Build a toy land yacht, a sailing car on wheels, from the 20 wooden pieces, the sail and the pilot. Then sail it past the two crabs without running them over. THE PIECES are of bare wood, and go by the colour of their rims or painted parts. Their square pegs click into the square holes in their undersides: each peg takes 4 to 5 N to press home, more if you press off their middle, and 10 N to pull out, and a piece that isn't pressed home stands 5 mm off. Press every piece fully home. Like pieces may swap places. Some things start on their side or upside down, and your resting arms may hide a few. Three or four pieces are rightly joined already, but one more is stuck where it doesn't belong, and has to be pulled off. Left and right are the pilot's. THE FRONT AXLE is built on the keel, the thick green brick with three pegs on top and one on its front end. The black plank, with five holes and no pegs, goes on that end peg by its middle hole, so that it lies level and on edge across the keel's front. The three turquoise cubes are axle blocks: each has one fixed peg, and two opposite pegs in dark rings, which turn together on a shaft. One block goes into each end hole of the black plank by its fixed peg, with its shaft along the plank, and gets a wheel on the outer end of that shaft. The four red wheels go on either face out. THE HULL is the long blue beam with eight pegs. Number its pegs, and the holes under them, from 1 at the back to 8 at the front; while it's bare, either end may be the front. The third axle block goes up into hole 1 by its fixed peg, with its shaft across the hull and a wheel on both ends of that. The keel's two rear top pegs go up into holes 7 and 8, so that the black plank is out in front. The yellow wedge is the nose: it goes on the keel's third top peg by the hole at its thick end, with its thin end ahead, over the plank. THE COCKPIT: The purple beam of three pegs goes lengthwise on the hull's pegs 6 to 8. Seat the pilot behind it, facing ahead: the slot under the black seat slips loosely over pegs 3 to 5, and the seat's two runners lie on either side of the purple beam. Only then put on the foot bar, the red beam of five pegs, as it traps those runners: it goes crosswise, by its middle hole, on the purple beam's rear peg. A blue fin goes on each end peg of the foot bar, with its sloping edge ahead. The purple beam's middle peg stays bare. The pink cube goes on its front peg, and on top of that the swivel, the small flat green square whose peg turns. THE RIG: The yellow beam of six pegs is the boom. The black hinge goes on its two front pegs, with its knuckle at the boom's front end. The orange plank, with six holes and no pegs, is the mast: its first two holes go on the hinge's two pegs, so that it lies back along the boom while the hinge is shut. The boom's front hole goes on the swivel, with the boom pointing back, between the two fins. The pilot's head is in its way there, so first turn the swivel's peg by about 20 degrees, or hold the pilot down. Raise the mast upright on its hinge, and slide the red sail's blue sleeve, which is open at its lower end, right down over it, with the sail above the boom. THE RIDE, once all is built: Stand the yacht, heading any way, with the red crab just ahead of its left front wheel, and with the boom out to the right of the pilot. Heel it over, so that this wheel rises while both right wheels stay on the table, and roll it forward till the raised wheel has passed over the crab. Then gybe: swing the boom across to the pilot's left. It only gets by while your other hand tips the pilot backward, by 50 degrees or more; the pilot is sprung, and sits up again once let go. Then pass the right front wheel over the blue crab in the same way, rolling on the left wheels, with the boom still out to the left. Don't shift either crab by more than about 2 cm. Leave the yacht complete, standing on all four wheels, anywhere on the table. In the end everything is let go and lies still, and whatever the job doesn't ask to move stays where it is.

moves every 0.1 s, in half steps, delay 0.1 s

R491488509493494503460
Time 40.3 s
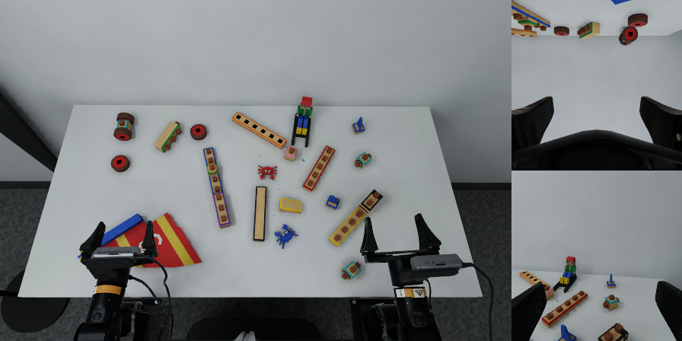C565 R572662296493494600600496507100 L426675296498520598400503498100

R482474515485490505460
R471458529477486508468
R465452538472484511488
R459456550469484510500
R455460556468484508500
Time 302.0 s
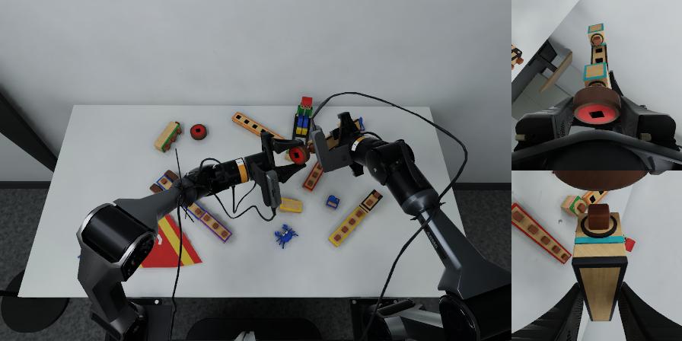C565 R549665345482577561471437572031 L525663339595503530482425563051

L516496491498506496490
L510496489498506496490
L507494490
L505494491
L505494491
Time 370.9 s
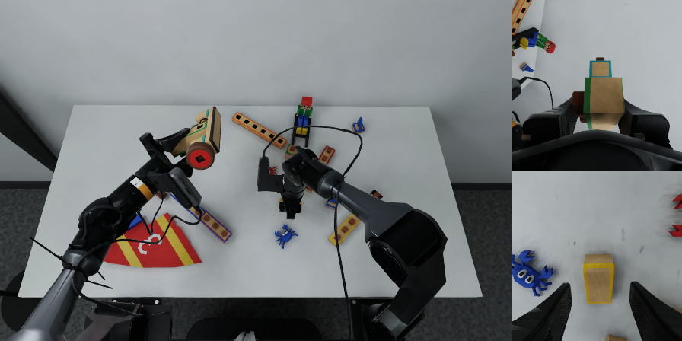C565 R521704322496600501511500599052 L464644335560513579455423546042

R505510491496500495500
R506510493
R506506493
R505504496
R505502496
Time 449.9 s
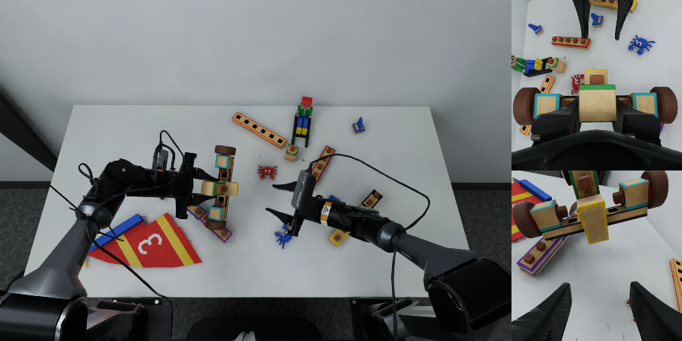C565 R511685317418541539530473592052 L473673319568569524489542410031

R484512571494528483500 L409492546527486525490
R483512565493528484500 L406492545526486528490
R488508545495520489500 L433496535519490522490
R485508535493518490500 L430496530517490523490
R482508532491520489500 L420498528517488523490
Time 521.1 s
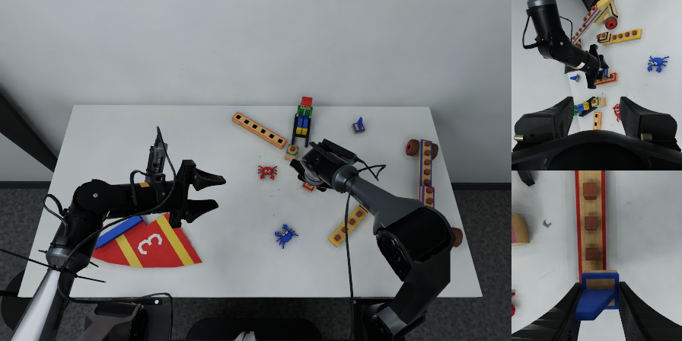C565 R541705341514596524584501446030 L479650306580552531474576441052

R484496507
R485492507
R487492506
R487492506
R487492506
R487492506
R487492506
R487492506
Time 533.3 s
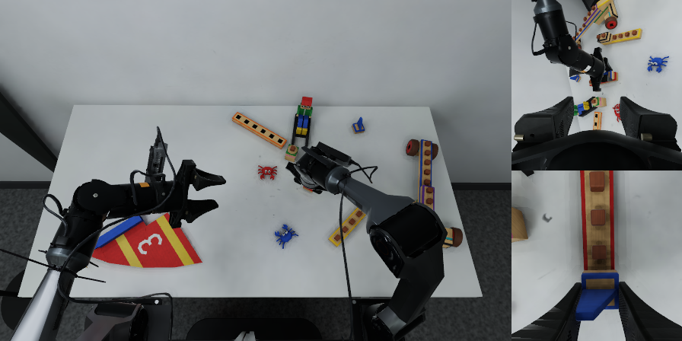C565 R539708340516596524585500447030 L479650306580552531474576441052

R500488509
R498488510
R498488510
R498488510
R498488510
R498488510
R498490510
R499490507
R499490507
R499490507
R499490507
R497490508
R499490507
R499490507
R499492507
R499492507
R499492507
R499492507
R499492507
R499492507
R498492505
R499494503
hold
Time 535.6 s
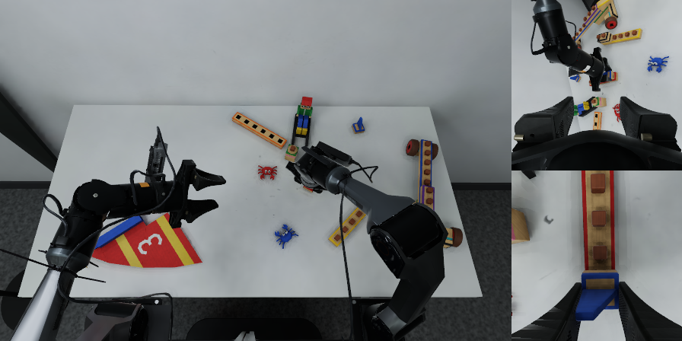C565 R539708341516596525585500447030 L479650306580552531474576441052

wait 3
R500502500
R500506500
R502510499
R501512497498500501490
R501512497
R503512497
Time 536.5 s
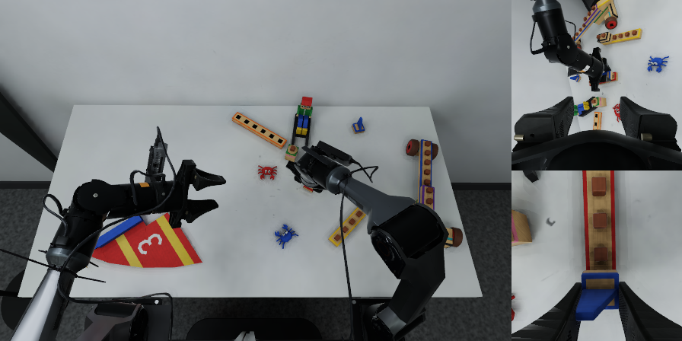C565 R539707341515595526585501447030 L479650306580552531474576441052

R502512495
R504512494
R504512494
R504512494
R504512494
R504512494
R503510497
R503508497
R503508497
R503508497
R503508497
R503508497
R501506497
R502508495
R503508492
R504508489495502498490
R506510489
R507510486495502498490
R507510486495502498490
R506512484495502498490
R508512483492502497490
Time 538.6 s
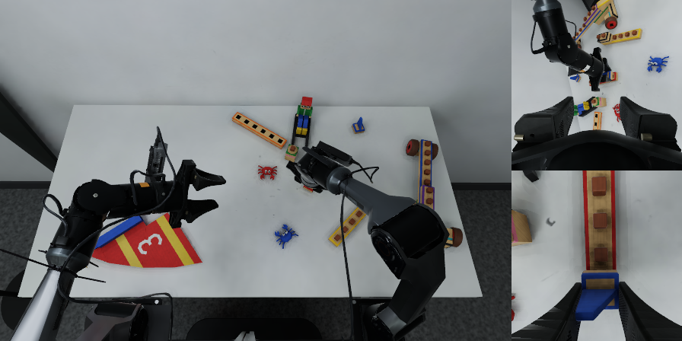C565 R539708341515595526585501447030 L479650306580552531474576441052

R509512481492502497490
R508514479492502497490
R509514481492502497490
R509514481492502497490
R509514481492502497490
R509514481492502497490
R509514481491502495490
R509514481491502495490
R509514481491502495490
R509514481491502495490
R509514481491502495490
R509512481492502497490
R506512480492502497490
R506510480494502496490
R507510481494502496490
R504508480494502496490
R503508483494500496490
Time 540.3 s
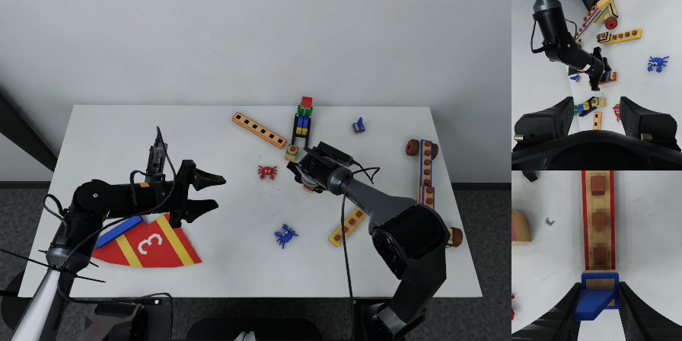C565 R540708341514595526584502446030 L479650306580552531474576441052

R503506483494500496490
R503506483494500496490
R503506483495502498490
R503506483495502498490
R503506483494502496490
R503506483494500496490
R502504486
R499502489
R500500491
R500500491
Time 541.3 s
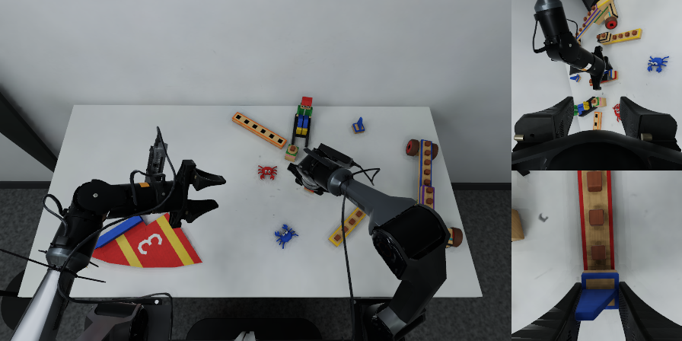C565 R540708340515596525584501446030 L479650306580552531474576441052

R500500491
R500500491
R500500491
R498500492
R499500494
R500500496
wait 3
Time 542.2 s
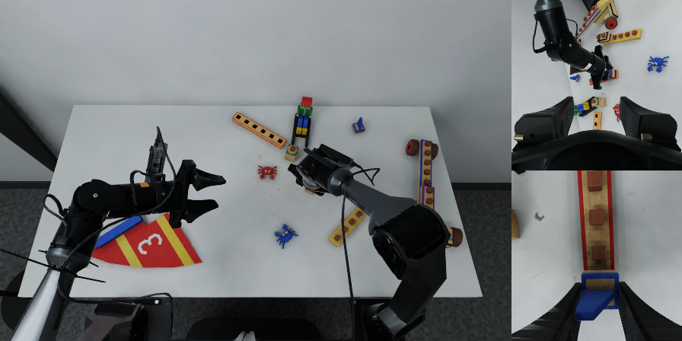C565 R541709339516596524584499446030 L479650306580552531474576441052

hold
hold
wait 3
R500510496498498501490
R505520491496494500490
R506530484493494499490
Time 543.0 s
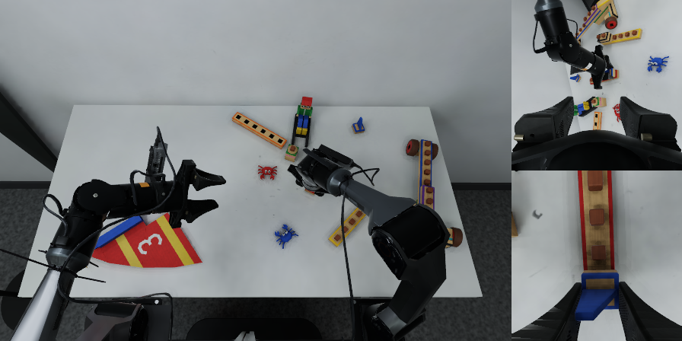C565 R541709339516596523584499446031 L479650306580552531474576441052

R509536481490496498490
R511542475488498497490
R513546470487498495490
R515550465488498492490
R518556459487500491490
R519554460486500493490
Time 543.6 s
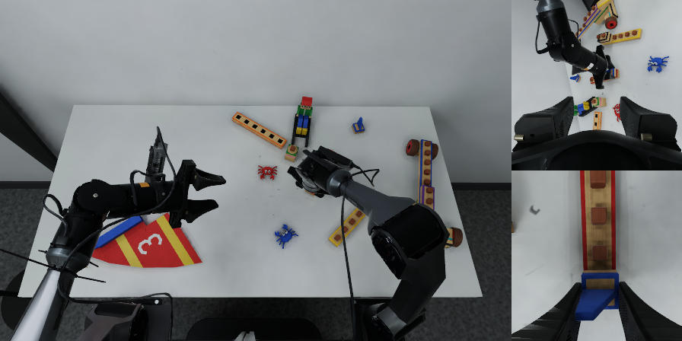C565 R541710338516596523585498447031 L479650306580551531474576441052

R521552460484500499490
R518550463479500498490
R516548464475498498490
R515548465477498493490
R513548466476500487490
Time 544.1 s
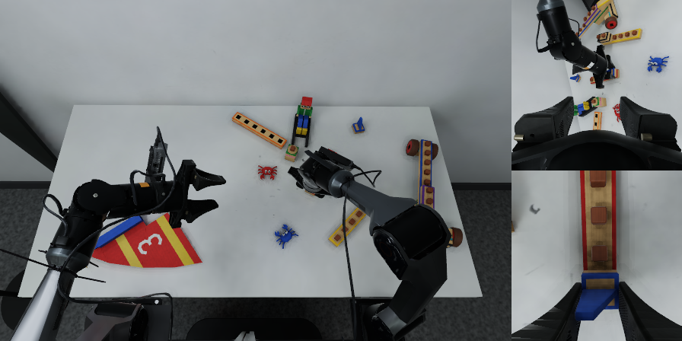C565 R541710338514596523585500448030 L479650306580551531474576441052

R516550462481500487490
R519552460484500490490
R511530482494500496490
R504512498500498500490
R501504506503498501490
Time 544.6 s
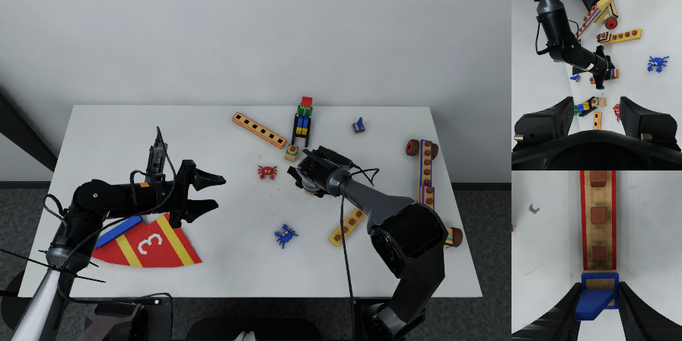C565 R540710338516596522585498448030 L479650306580551531474576441052

R498496510505498502490
R501498506
R502500504
R502500504
R502500505
R502500505
R502500504
R500500504
R500500504
R502500505
R502500505
R502500504
R500500504
R500500504
R502500505
R502500505
R502500505
R500500504
R500500504
R500500504
R502500504
R502500504
R500500504
hold
R500500504
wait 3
R497496503
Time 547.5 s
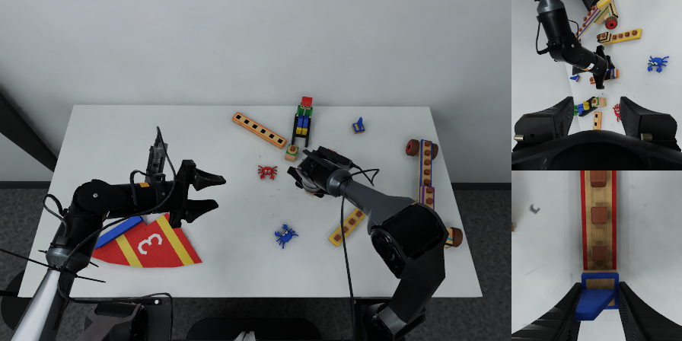C565 R540710338516596523585498448030 L479650306580551531474576441052

R496490506503500501490
R496492506
R496492506
R496492506503500501523
R496492506503500501523
R498492505503500501515
R499492503
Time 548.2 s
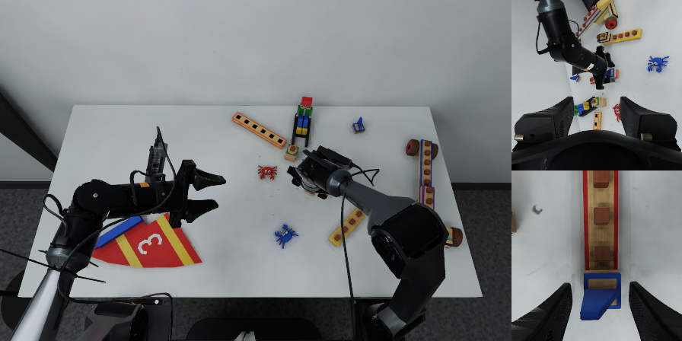C565 R540710339515596523586499448052 L479650306580551531474576441052

R499492503
R501492502
R501492502
R501492502
R501492502
R501492502
R501494502
R501494502
R499494503
R499494503
R499494503
R497494503
R499494503
R499496503
hold
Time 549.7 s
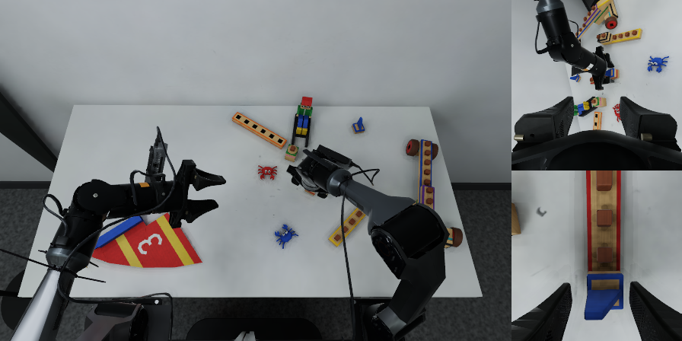C565 R540710339515596524586500448052 L479650306580551531474576441052

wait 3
R497472488
R494444477497502497500
R490424478496510506500
R483418481498516514500
R484444494498524525500
